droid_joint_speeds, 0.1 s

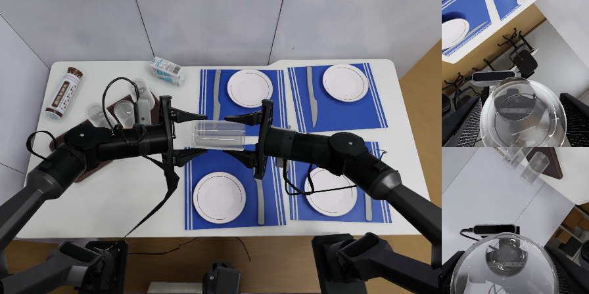R joints 23 72 -40 95 41 22, 243 -27 297, 32 91 -27, -77 8 -63, 63. L joints -22 71 -45 -81 47 -34, 244 37 302, 25 -90 -35, 79 -2 62, 63. Camera -1 1 863, 36 -1 -93, -2 -100 0

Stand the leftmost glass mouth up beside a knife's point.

[0.00, 0.00, 0.01, 0.01, 0.00, -0.02, 0.78, -0.03, -0.03, 0.03, -0.03, -0.07, -0.02, 0.07]
